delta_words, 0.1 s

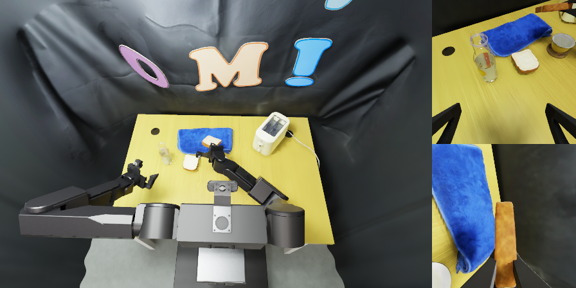R -36 1085 669, -24 39 89, 18 -88 43, 11. L -348 1047 500, 42 57 71, 86 1 -52, 99. Camera 1264, -1 85 53, 100 1 0

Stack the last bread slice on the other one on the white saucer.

R left 47 down 5 near 19 tipaway 2 ccw 13 tipright 7 close 1 L right 2 up 1 tipaway 0 open 1
